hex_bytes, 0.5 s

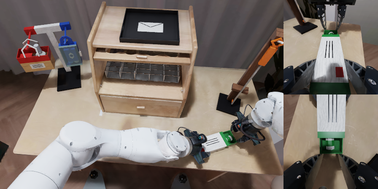R 428 797 307, -12 99 -4, -28 0 96, 43. L 279 799 264, 73 64 22, 29 0 -96, 66. Camera 821, 0 83 56, 100 0 0

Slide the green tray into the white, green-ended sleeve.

91F7FA8218008008008508008008008008008005DB
